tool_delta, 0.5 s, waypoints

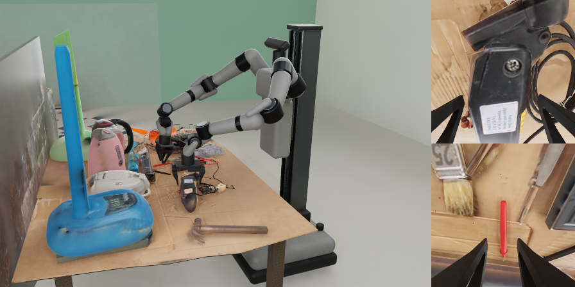R -266 785 1911, -14 99 -5, 42 1 -91, 36. L -113 757 1591, 1 100 0, 99 -1 13, 89. Camera 813, 0 34 94, 100 0 0

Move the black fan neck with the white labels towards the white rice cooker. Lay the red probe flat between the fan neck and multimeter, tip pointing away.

R503501513500500500499 L500497520501500500500
